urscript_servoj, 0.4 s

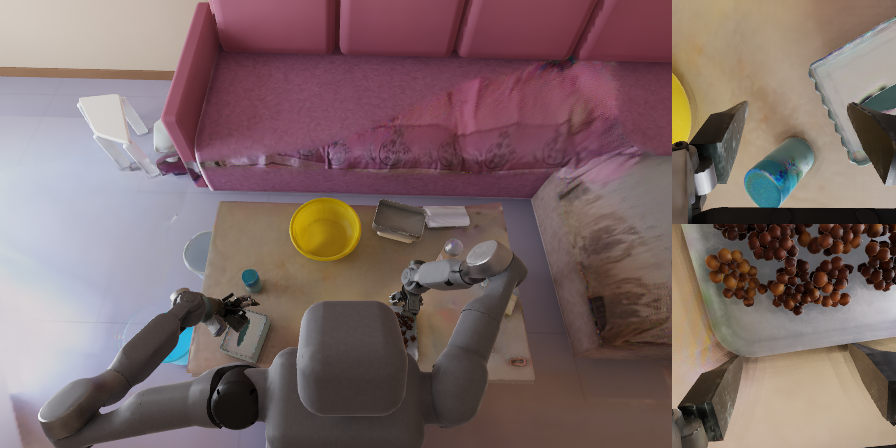R joints 26 59 -120 85 -26 13 -24, 397 -249 10, 1 -1 -100, 7 100 -1, 73. L joints 115 -10 -51 -115 29 -28 33, 307 311 189, 25 -43 -87, -62 62 -48, 67. Camera -83 28 1523, 49 0 -87, 2 -100 1
servoj([0.4497, 1.0232, -2.1000, 1.4900, -0.4493, 0.2207, -0.4196]) # right
rq_move(44) # right
servoj([2.0010, -0.1738, -0.8939, -2.0120, 0.5024, -0.4918, 0.5712]) # left
rq_move(62) # left

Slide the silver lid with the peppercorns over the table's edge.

servoj([0.4388, 0.9612, -2.0903, 1.5783, -0.4331, 0.1414, -0.4489]) # right
rq_move(48) # right
servoj([2.1593, -0.3801, -0.9799, -2.1027, 0.9216, -0.6347, 0.3186]) # left
rq_move(92) # left
